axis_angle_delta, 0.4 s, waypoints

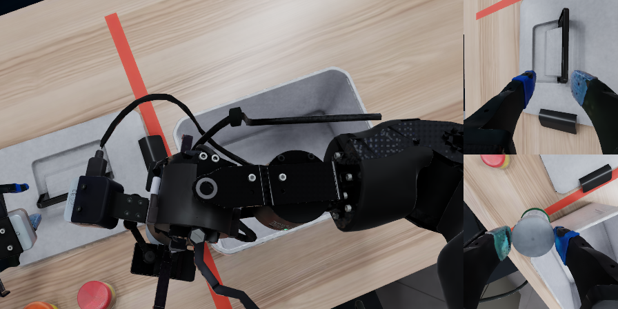R 244 31 193, 11 23 -97, 87 -49 -2, 40. L 355 181 96, 35 -64 -69, -88 3 -48, 35. Camera 134 -7 817, 25 -10 -96, -37 -93 0

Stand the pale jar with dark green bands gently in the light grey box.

right position: 3.5 -11.0 0.4; rotation: -0.03 -0.03 -1.00 28.0; gripper: 0.0
left position: -0.1 0.0 -0.1; rotation: 0.78 0.62 -0.11 0.3; gripper: 3.6
